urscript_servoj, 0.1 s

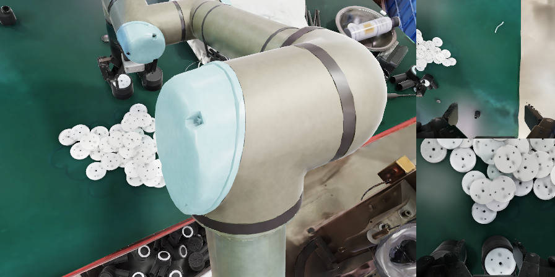R joints 97 -57 86 -120 -91 4, 653 -50 76, 0 0 -100, -6 100 0, 66. L joints 72 -128 111 -103 -82 -16, 372 322 447, 51 0 -86, -2 100 -1, 87. Camera 82 7 781, 44 -26 -86, -28 -95 14
servoj([1.6852, -0.9885, 1.5038, -2.0889, -1.5801, 0.0683]) # right
rq_move(64) # right
servoj([1.2582, -2.2265, 1.9355, -1.8020, -1.4278, -0.2775]) # left
rq_move(1) # left

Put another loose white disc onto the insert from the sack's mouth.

servoj([1.6499, -1.0809, 1.6521, -2.1485, -1.5817, 0.3283]) # right
rq_move(91) # right
